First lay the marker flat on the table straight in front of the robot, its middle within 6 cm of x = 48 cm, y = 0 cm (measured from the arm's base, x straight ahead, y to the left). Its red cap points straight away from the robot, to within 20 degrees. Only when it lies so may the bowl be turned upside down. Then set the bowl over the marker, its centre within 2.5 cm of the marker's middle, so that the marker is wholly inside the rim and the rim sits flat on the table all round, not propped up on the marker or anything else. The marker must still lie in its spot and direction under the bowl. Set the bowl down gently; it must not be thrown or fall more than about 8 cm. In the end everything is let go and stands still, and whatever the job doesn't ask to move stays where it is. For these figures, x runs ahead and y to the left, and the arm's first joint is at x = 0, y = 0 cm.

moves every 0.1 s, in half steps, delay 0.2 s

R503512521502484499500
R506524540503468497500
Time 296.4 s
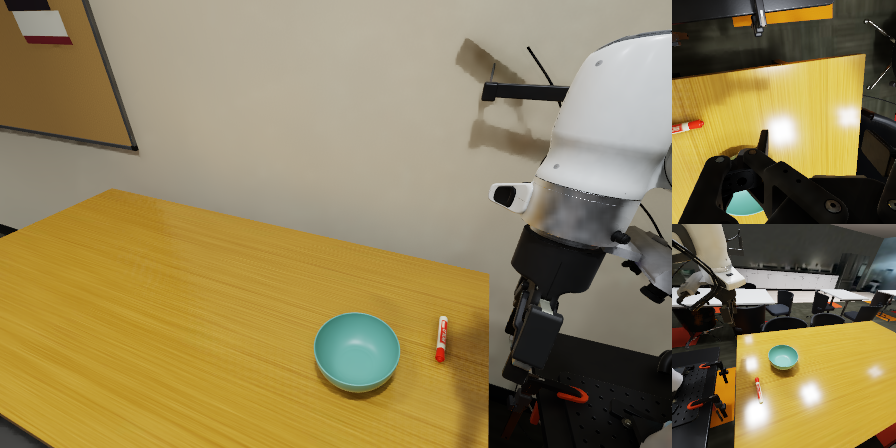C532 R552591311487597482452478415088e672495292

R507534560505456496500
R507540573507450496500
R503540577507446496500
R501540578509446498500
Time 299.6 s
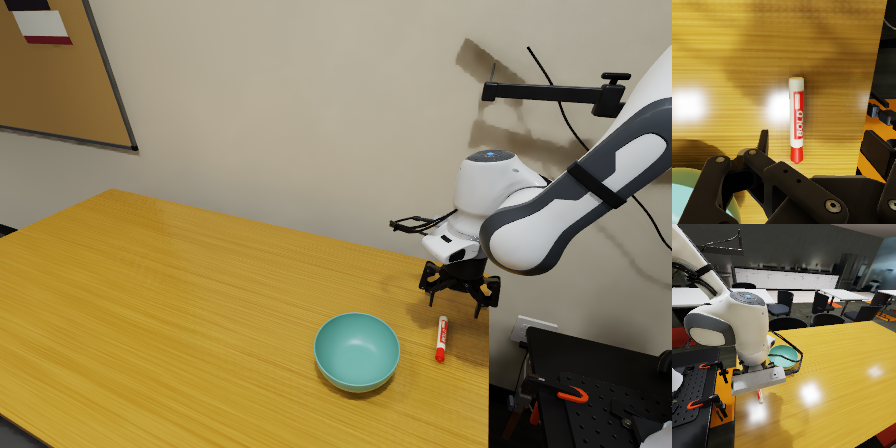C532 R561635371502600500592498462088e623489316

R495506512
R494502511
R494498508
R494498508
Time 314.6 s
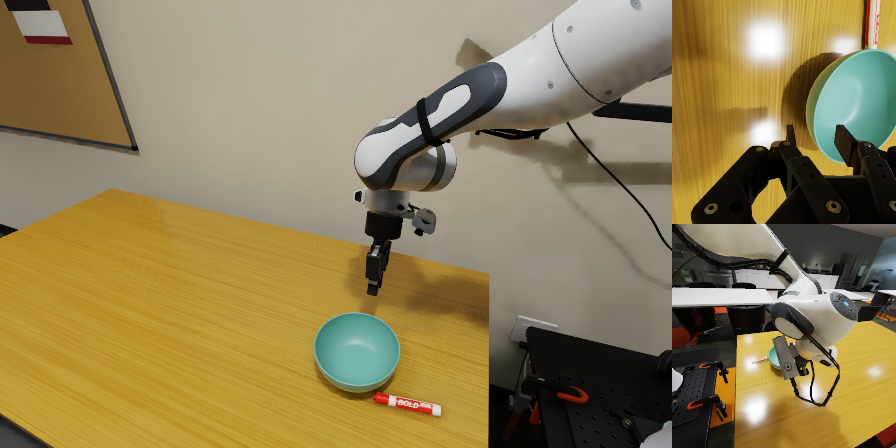C532 R519625379489593465468464413044e594502323

hold
hold
hold
hold
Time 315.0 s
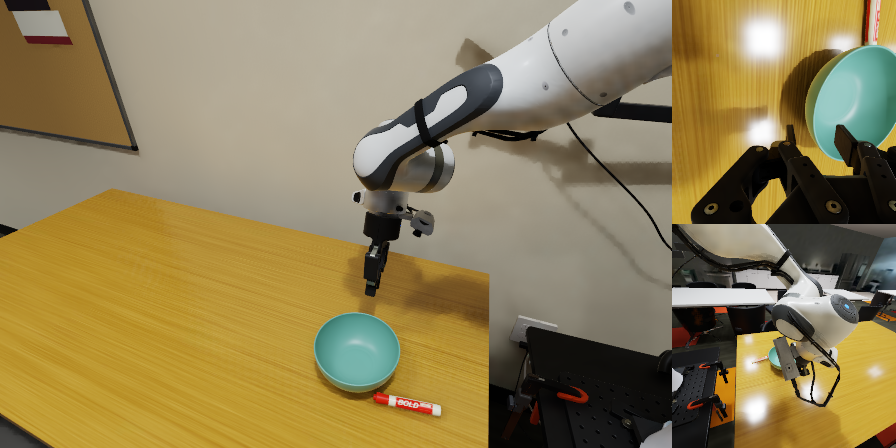C532 R518626379488593465468463413044e593503324

hold
R498526486
R493552474
R494560471
R494578471
R494588471
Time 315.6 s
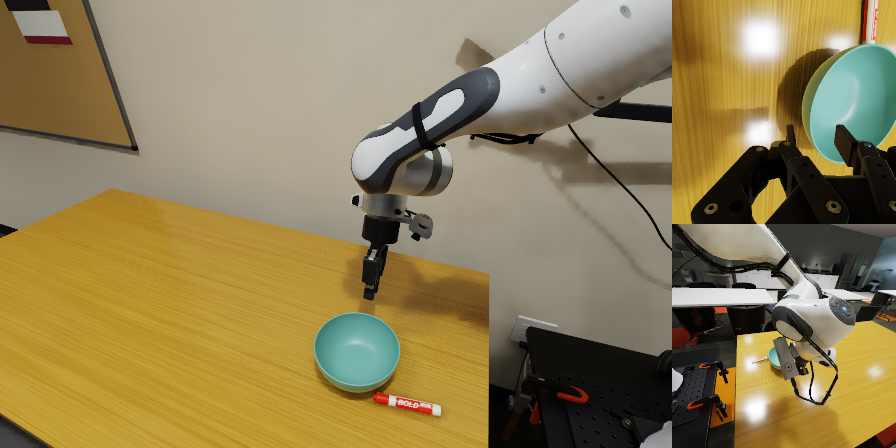C532 R517628377488592464468462413044e592504324

R496576477
R497572481503500500494
R497566484504500502494
R498546491
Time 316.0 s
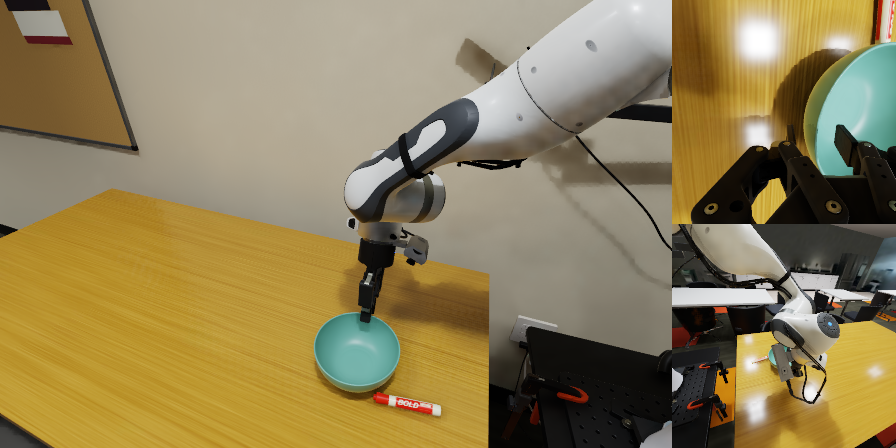C532 R515639372488592463468461413043e588507324

R500534494
R503524497
R503516500
R504512502
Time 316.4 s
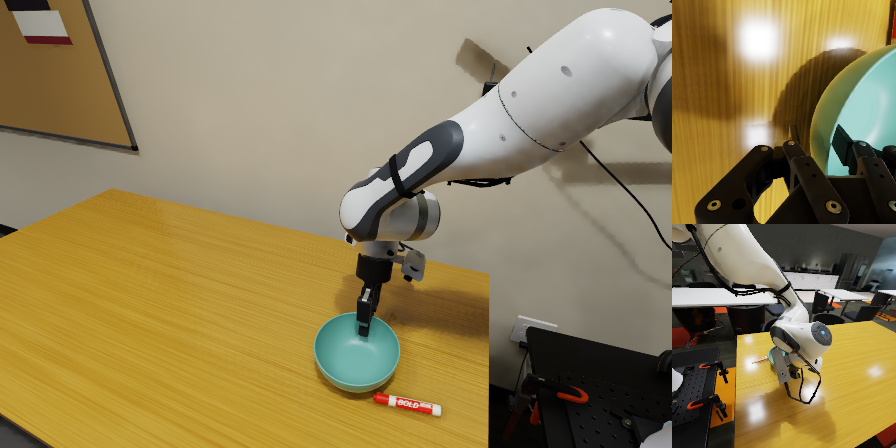C532 R514646369488592463469461413038e585510325

R504510502
R505508503
R505508503
R505506503
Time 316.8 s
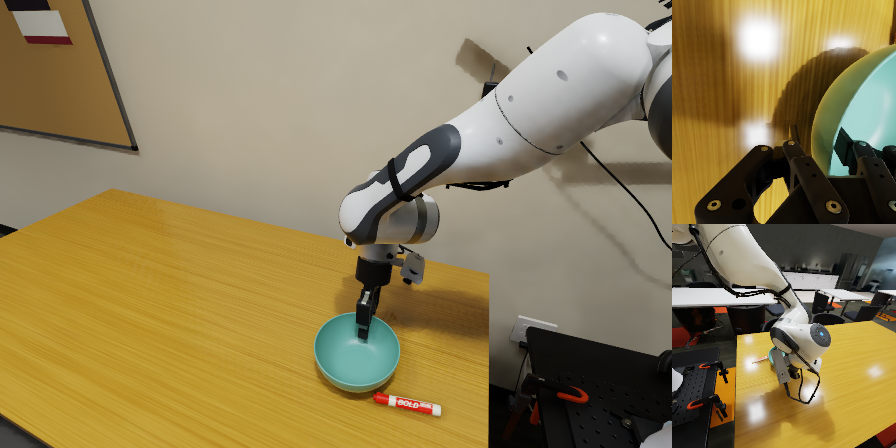C532 R514648369488592463469461413038e584511325

R505508503504502502462
R506506500503500500462
R504504499502500499465
R503500500502500499475
R500498500500500500485
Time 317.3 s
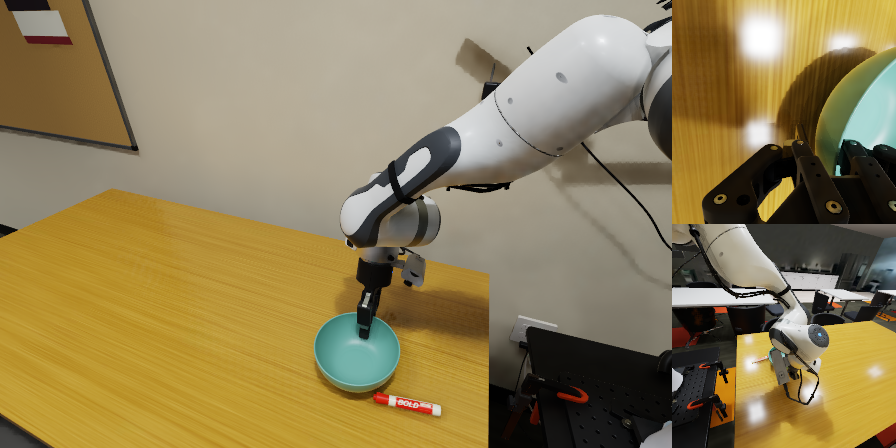C532 R515649369488593464469462413021e584511325

R504502502502500499490
R506496500502500499491
R506486500502500499491
R506464500
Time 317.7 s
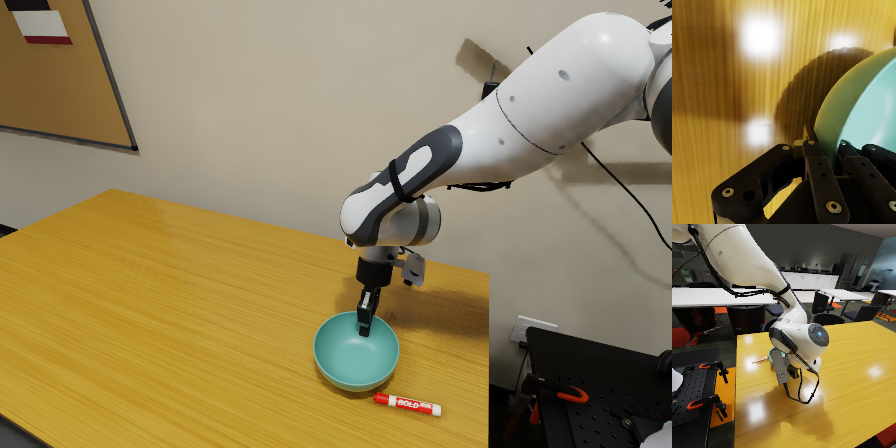C532 R514648369487593465469462413010e585510325

R506444500
R506444500
R507452499
R512464495
R513474494498502494491
R513480494498500494491
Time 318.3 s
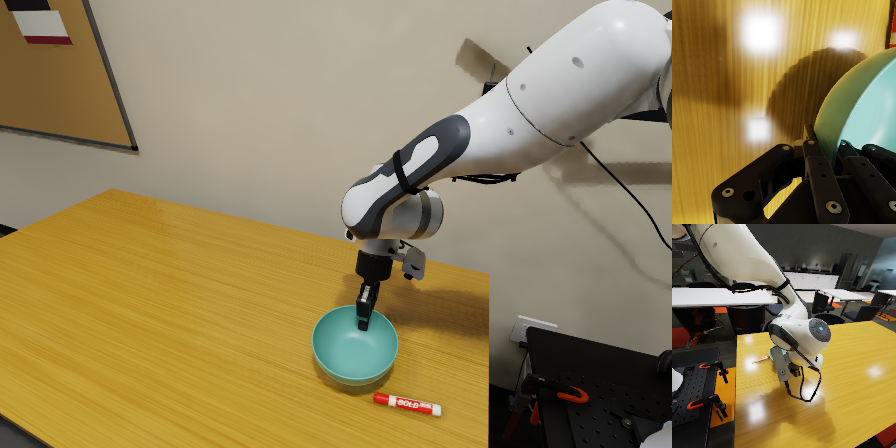C532 R513644370486593466470463412010e586508324

R512480495498500494491
R508480493
R505482493
R502488496
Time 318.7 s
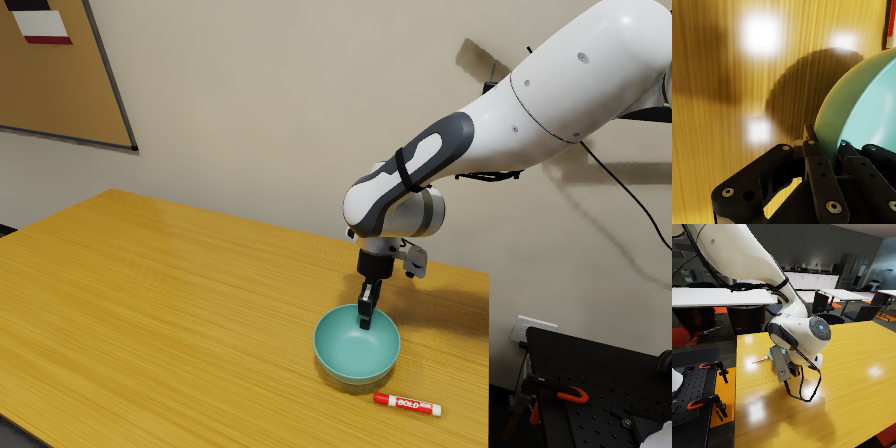C532 R514643370487593465469463412010e587508324

R500496497
hold
R500506500
R500506500
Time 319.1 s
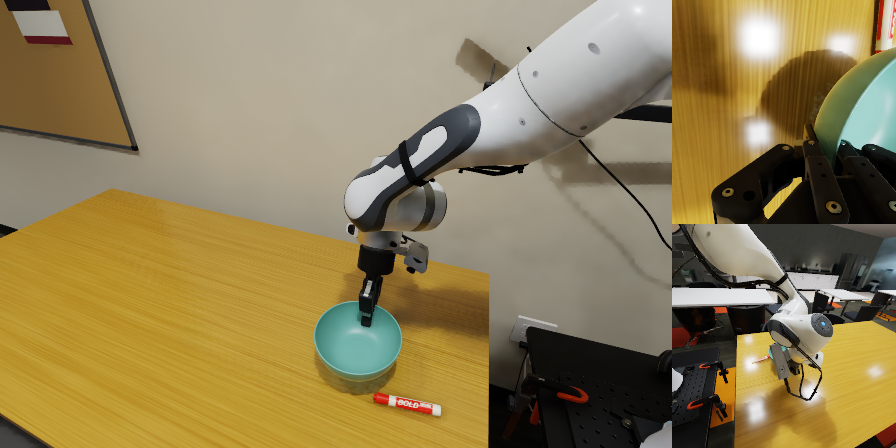C532 R515640369488593464469462413010e588507323

R498504501
R497504503
R497504503
R497504503
R497504503
R497504503
R502488499516498494491
R503474495531496489491
R507458486544496486491
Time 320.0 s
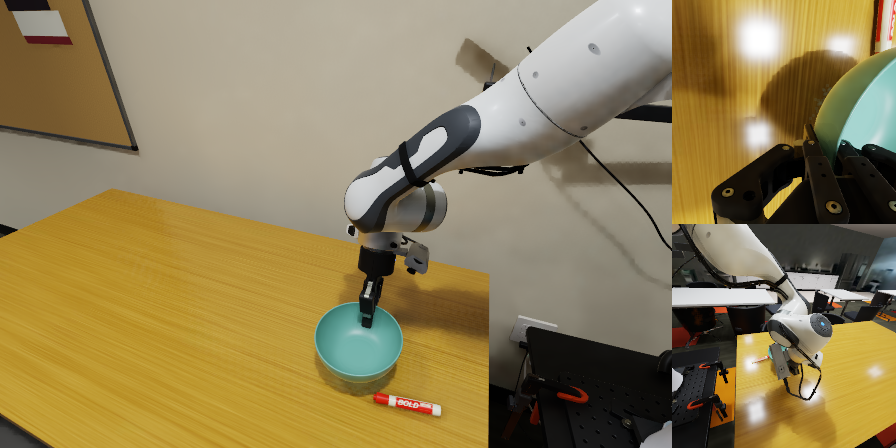C532 R515641369488593465469463413010e588506323

R509444471548496488491
R517436464549496489491
R524434463547496491491
R530436464547496491491
